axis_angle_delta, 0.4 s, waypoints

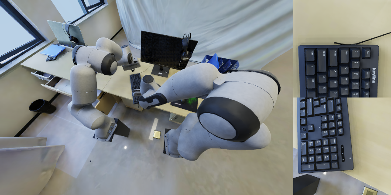R 282 12 185, 11 13 -99, 28 -95 -9, 0. L 632 221 124, -3 -16 -99, 37 -92 14, 0. Camera -90 -80 867, 46 9 -88, 19 -98 0

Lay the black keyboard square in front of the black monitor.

right position: -3.7 4.9 -5.4; rotation: -0.79 0.12 0.61 8.1
left position: 0.0 -0.1 -0.1; rotation: -0.64 -0.72 0.26 0.3
